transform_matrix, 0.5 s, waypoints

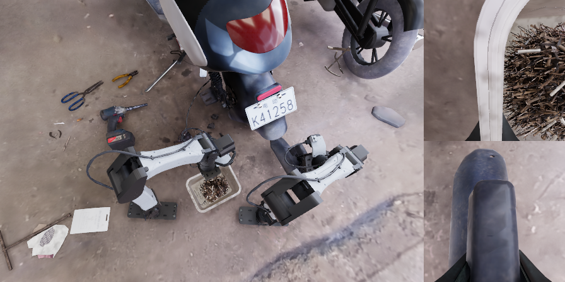R 212 -370 151, 53 26 -80, 31 -94 -10, 30. L 150 6 102, 0 0 -100, -86 -51 0, 6. Camera -138 -30 951, 45 3 -89, 5 -100 -1
right matrix: 0.785 0.314 0.534 0.212 0.201 -0.944 0.260 -0.370 0.586 -0.097 -0.805 0.151; gripper: 0.030
left matrix: 0.506 -0.862 -0.001 0.150 -0.862 -0.506 -0.004 0.006 0.003 0.003 -1.000 0.102; gripper: 0.006

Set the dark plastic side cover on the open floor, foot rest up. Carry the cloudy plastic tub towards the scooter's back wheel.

right matrix: 0.810 0.026 0.586 0.277 -0.019 -0.997 0.071 -0.496 0.587 -0.069 -0.807 0.153; gripper: 0.000
left matrix: 0.506 -0.862 -0.002 0.150 -0.862 -0.506 0.005 0.009 -0.006 -0.001 -1.000 0.106; gripper: 0.048
